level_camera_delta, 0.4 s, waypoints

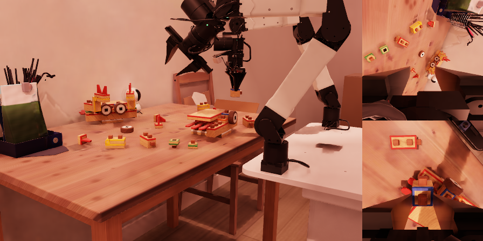R 215 164 1387, 0 100 -1, 12 -1 -99, 31. L -22 62 1020, -56 64 53, -68 -72 16, 45. Camera 334, 0 21 98, 100 0 0

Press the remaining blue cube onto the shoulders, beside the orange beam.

R443524401500559501488 L500500500500500500501
